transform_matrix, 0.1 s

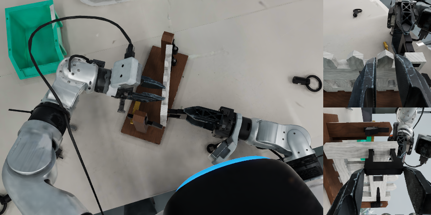R 219 -51 105, 54 84 1, -1 -1 100, 45. L 274 -6 132, -37 -87 -34, -92 39 -1, 18. Camera 91 48 675, 27 -8 -96, -30 -95 0
right matrix: -0.845 -0.008 0.535 0.219 0.535 -0.011 0.845 -0.051 -0.001 1.000 0.014 0.105; gripper: 0.045
left matrix: -0.143 -0.919 -0.367 0.274 -0.310 0.393 -0.866 -0.006 0.940 -0.010 -0.341 0.132; gripper: 0.018

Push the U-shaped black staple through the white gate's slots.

right matrix: -0.845 -0.007 0.535 0.219 0.535 -0.009 0.845 -0.049 -0.001 1.000 0.011 0.106; gripper: 0.000
left matrix: -0.134 -0.920 -0.367 0.273 -0.315 0.391 -0.865 -0.007 0.939 0.000 -0.343 0.129; gripper: 0.000
